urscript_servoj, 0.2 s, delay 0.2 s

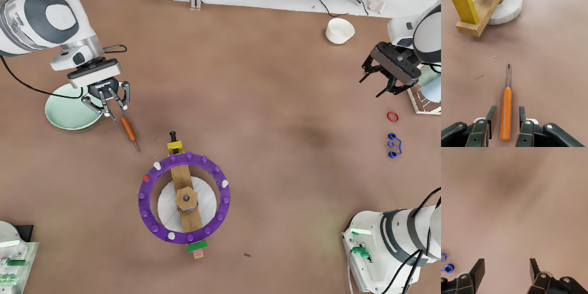R joints 2 -14 -1 -150 -2 137 -125, 423 -534 180, 1 -2 -100, 80 60 0, 62. L joints -4 24 -22 -125 -22 123 141, 365 240 68, -52 -27 -81, -49 87 2, 32. Camera -3 7 706, 38 -11 -92, -4 -99 10
servoj([0.0270, -0.2482, -0.0241, -2.6213, -0.0401, 2.3958, -2.1741]) # right
rq_move(75) # right
servoj([-0.0689, 0.4147, -0.3884, -2.1822, -0.3909, 2.1445, 2.4609]) # left
rq_move(162) # left

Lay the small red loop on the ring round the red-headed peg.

servoj([-0.1183, -0.0485, -0.1982, -2.5577, -0.0192, 2.5241, -2.2695]) # right
rq_move(77) # right
servoj([-0.0787, 0.4287, -0.3926, -2.1852, -0.3942, 2.1742, 2.4836]) # left
